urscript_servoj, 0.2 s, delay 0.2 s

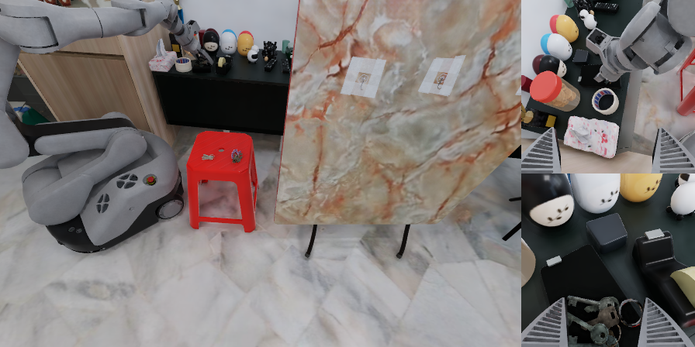R joints 33 9 -93 -41 117 -37 -38, 714 172 199, 58 21 -79, 35 -94 0, 92. L joints -115 69 134 -130 -156 67 55, 442 228 468, 53 -2 -84, -50 -81 -29, 119. Camera 54 -1136 801, 45 51 -73, 78 -62 4
servoj([0.5743, 0.1544, -1.6299, -0.7120, 2.0357, -0.6513, -0.6696]) # right
rq_move(60) # right
servoj([-2.0015, 1.1959, 2.3339, -2.2692, -2.7306, 1.1720, 0.9525]) # left
rq_move(2) # left

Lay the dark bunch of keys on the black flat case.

servoj([0.5756, 0.1477, -1.6312, -0.7187, 2.0305, -0.6550, -0.6598]) # right
rq_move(31) # right
